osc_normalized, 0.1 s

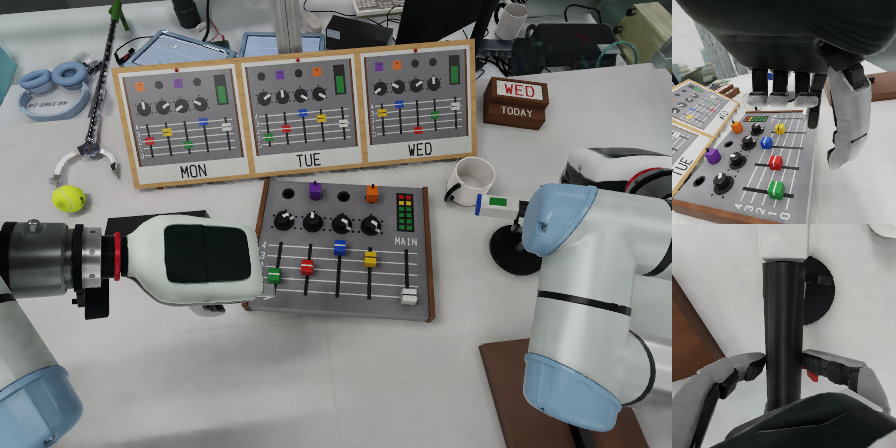R 424 -452 202, -12 -12 -98, 92 -38 -7, 29, tips 26 106 205, 29 148 205, 11 102 144, -14 105 142, -31 108 141. L 331 131 211, 0 0 -100, 25 -97 0, 59, tips -32 87 216, -35 159 216, -14 98 148, 10 103 143, 26 109 141. Camera 157 -4 779, 46 -5 -89, -12 -99 0

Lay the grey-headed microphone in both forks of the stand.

[0.011, -0.020, 0.002, -0.016, -0.019, -0.014, 1.00, 0.000, 0.000, 0.000, 0.000, 0.000, 0.000, 0.000, 0.000, 0.000, 0.000, 0.000, 0.000, 0.000, 0.000, 0.000, 0.000, 0.000, 0.000, 0.000, 0.000, 0.000, -0.37, 0.000, 0.000, 0.000, 0.000, 0.000, 0.000, 0.000, 0.000, 0.000, 0.000, 0.000, 0.000, 0.000, 0.000, 0.000]
